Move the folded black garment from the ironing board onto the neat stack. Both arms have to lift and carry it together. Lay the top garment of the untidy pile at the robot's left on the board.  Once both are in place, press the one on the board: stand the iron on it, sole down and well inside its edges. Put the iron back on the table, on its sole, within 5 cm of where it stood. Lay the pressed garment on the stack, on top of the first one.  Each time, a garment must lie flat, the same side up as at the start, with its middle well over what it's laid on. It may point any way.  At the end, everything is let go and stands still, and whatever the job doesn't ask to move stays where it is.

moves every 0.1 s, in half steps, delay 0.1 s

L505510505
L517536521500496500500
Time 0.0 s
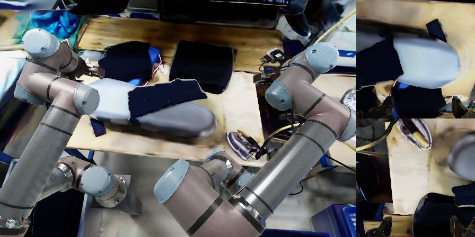C559 R593659387500588547400497505088 L413661397502589545400500507088

L538578543502492498500
L560628561502488498500
L580674571503484495500
L592710569505482493500
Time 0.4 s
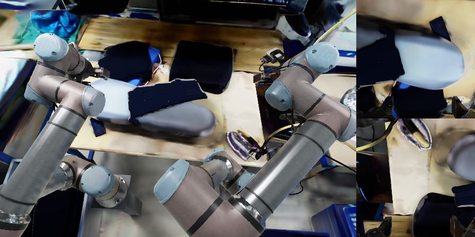C559 R593659387500588547400497505088 L417668402502589545400500504088

L597734555507480493500
L575686536505484495500
L569688516507482493500
L559682500507484493500
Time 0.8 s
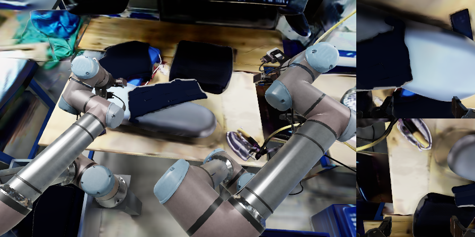C559 R593659387500588547400497505088 L428693409501588547400503496088

L552678487507484493500
L543660481507484493500
L530624479505488495500
L519582484504492497500
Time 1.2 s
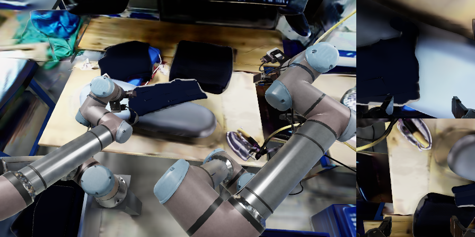C559 R593659387500588547400497505088 L435716408500587550401507489088

L510548488
L505524493
L501512496
L502506498
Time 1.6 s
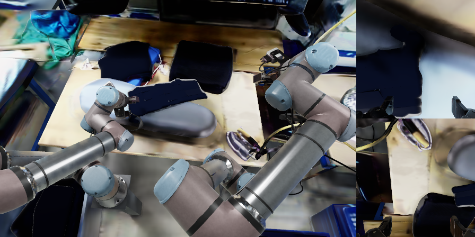C559 R593659387500588547400497505088 L436721407500586551401507487088

hold
hold
hold
R500502508
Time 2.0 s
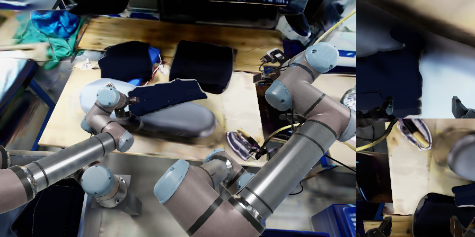C559 R593659387500588547400497505088 L436722407500586551401507487088

R498512529501494504500
R495526564500486508500
R489548604499478515500
R473572646498468521500
R452600682497462527500
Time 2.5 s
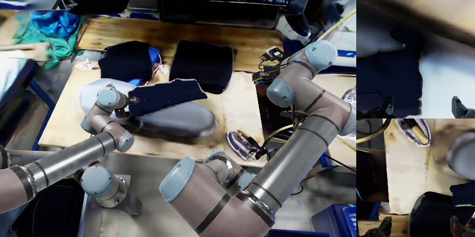C559 R592662394495588547400494500088 L436722407500586551401507487088

R424634706496456531500
R432612665497464525500
R405638671495462526500
R374664671494460528500
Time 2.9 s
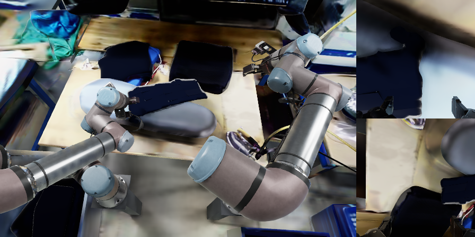C559 R586675416477587543403483484088 L436722407500586551401507487088

R393636634494468522500
R362664635491464524500
R338686625489462525500
R365652595492470520500
